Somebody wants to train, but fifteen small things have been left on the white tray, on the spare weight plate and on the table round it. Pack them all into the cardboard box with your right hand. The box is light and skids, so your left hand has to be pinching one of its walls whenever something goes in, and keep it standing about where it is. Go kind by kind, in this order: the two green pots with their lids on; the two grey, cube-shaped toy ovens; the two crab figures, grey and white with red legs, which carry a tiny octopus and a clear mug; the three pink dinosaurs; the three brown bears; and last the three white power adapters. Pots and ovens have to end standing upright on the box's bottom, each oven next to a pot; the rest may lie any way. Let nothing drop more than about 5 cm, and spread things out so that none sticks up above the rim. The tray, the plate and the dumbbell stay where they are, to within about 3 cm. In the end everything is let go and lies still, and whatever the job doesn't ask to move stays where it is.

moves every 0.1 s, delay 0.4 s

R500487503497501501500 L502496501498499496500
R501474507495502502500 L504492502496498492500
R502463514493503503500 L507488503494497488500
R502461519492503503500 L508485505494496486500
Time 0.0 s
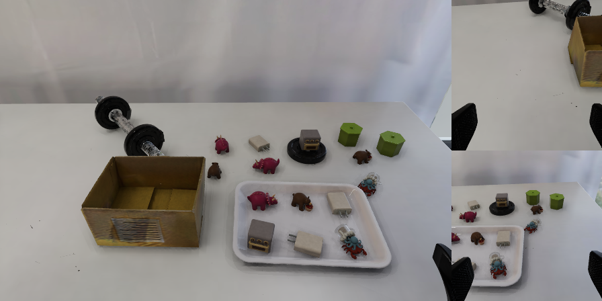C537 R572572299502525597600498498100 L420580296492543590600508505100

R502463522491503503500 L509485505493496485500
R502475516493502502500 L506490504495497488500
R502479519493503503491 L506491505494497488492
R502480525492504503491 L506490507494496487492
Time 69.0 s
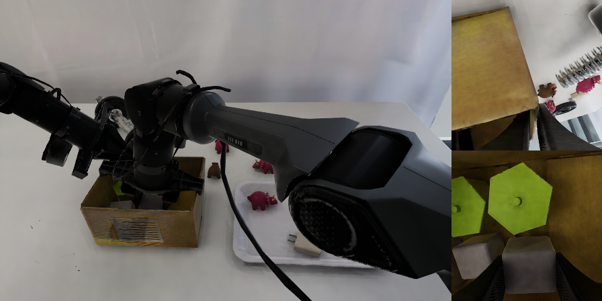C537 R467602342480597515598521493040 L454594366565574517505473596006

R497507499499499500509
R497507499
R498506499
R498503499
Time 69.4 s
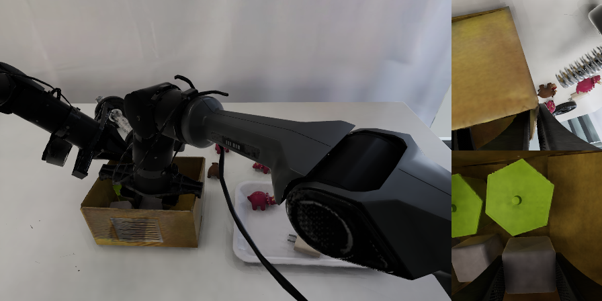C537 R467603342480597515598521493042 L454594366565574517505473596006

R498503499
R498503499
R499503499
R499503499
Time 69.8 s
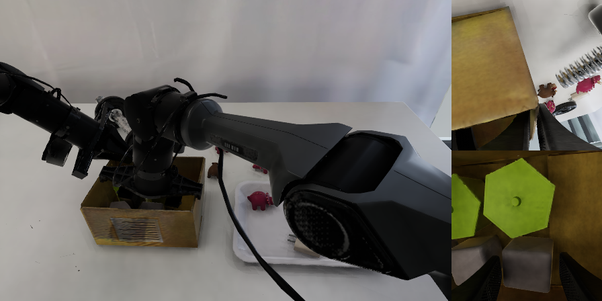C537 R466604342480597514598521494050 L454594366565574517505473596006

R499502499
R500502499
R500502499
R500502500
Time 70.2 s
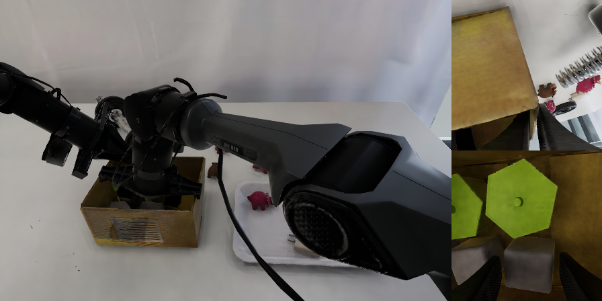C537 R466604342480597514598521494050 L454594366565574517505473596006

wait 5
R502488500501500501500
R504474500
R504452501504500504500
R504430503507501508500
R503437505507501507500
R505456504505501505500
R507478503
R508487503
R508488503
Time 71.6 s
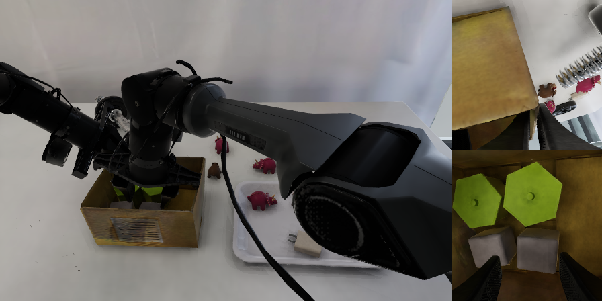C537 R465594342476595517597525495050 L454594366565574517505473596006

R509488503
R507488502
R505491501
R502496500
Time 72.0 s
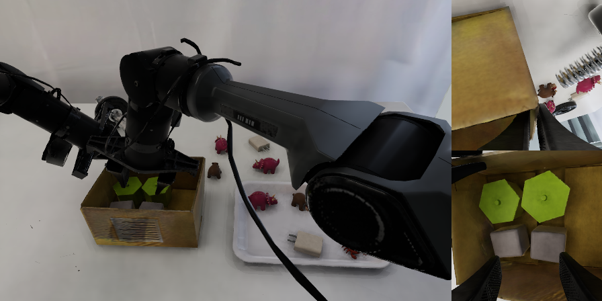C537 R465589342473594519596528496050 L454594366565574517505473596006

hold
hold
hold
R513494504500502499500
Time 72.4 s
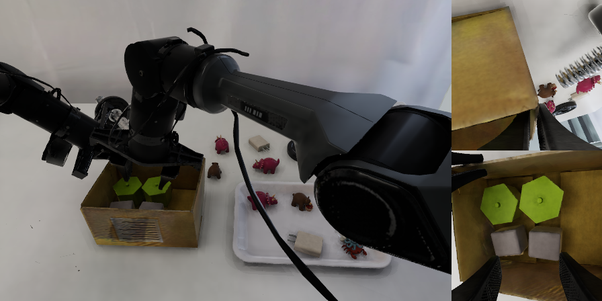C537 R466586343473594520596529495050 L454594366565574517505473596006

R527487507500504498500
R535483509500506497500
R541488511500507496500
R544495510499507495500
R545501510498508495500
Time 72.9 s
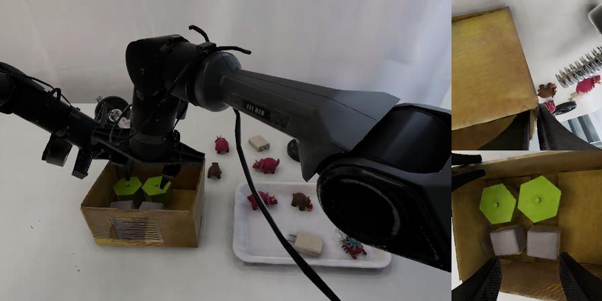C537 R469585343474594520596528494050 L454594366565574517505473596006

R533502508498506496500
R533503508499506496500
R536503507499506495500
R542505508498507495500
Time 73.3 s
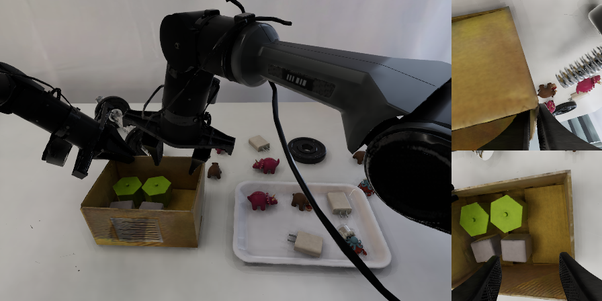C537 R483581347479596521596524485050 L454594366565574517505473596006

R533504508499506496500
R533505508499507496500
R536507508499507496500
R541508509499509496500
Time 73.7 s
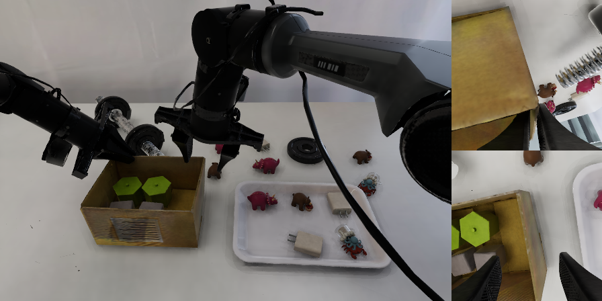C537 R495581349485597520596519478050 L454594366565574517505473596006

R533506508500507497500
R532507510501508498500
R533508511502508498500
R539509512502510498500
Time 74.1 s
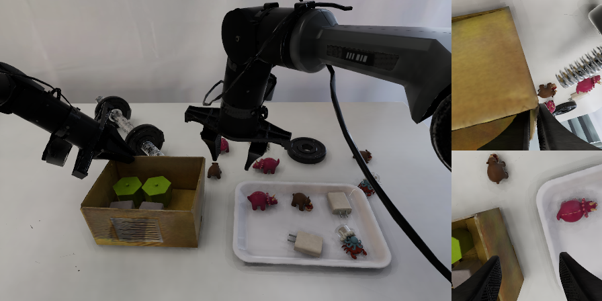C537 R505583351491598519595515472050 L454594366565574517505473596006

R531507511502508498500
R531507511503508498500
R533508511503508498500
R539510512503510497500
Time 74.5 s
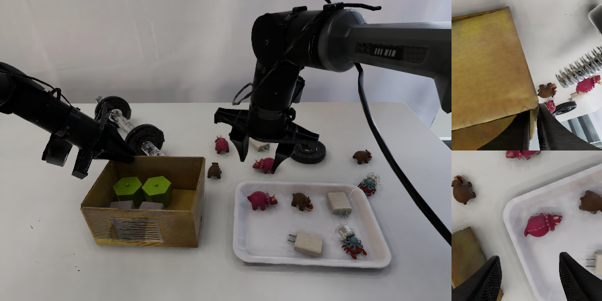C537 R518585354496598518592510463050 L454594366565574517505473596006

R531508511502508498500
R532507511502508498500
R534508511502508498500
R540510512502509497500
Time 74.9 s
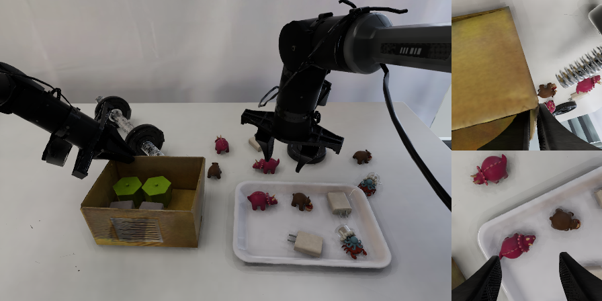C537 R530588356501598519589508455050 L454594366565574517505473596006

R531508510502508497500
R532508510502508497500
R534510510502508497500
R540513511502509497500
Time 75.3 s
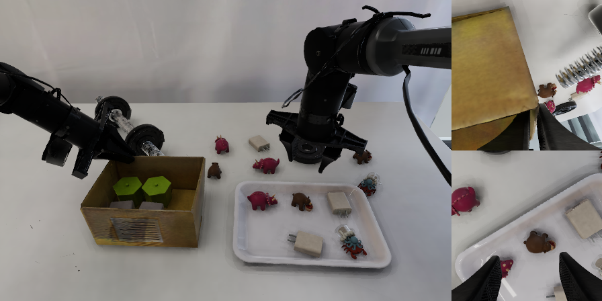C537 R540590358505598519585506448050 L454594366565574517505473596006

R532512509502508498500
R533513510501508498500
R532513510501508497500
R533513509501508497500
